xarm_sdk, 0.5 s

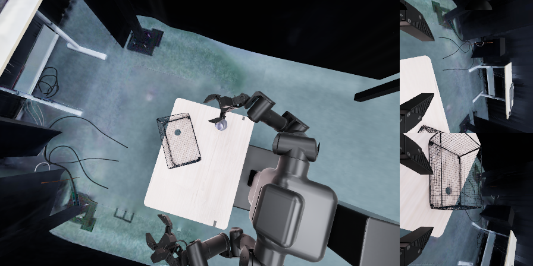R 381 -340 208, 69 38 -62, 50 -87 3, 108. L 489 334 228, 80 -23 -56, -27 -96 0, 108. Camera 348 -124 1154, 3 -9 -100, -96 -28 0
right.set_servo_cartesian([381.1, -339.7, 208.5, 177.7, -51.7, 31.6])
right.set_gripper_position(850)
left.set_servo_cartesian([489.5, 333.9, 228.0, -179.7, -56.0, -16.1])
left.set_gripper_position(850)

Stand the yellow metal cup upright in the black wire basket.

right.set_servo_cartesian([307.8, -348.1, 178.1, 178.4, -46.8, 41.8])
